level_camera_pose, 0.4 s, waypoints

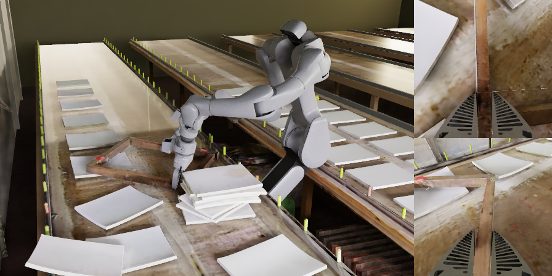R -226 837 2156, -71 69 9, 22 10 97, 37. L -131 845 1737, -20 95 23, 35 -15 92, 30. Camera 875, 0 34 94, 100 0 0
R444709789429569509522510597037 L467711684480595523535485592030

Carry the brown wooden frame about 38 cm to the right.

R436699810429570511523508597000 L460701704467590529538484591000
